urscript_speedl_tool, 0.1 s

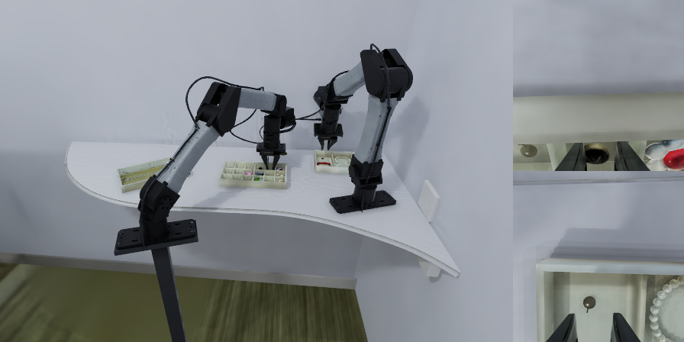R 268 503 1068, 3 96 29, 100 -1 -8, 20. L 52 541 960, -1 99 -10, 100 0 -9, 18. Camera 561, 0 50 87, 100 0 0

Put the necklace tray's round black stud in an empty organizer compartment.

speedl(in_tool([0.000, 0.000, 0.000, 0.00, 0.00, 0.00]), a=5) # right
rq_move(203) # right
speedl(in_tool([0.000, 0.000, 0.000, 0.00, 0.00, 0.00]), a=5) # left
rq_move(208) # left
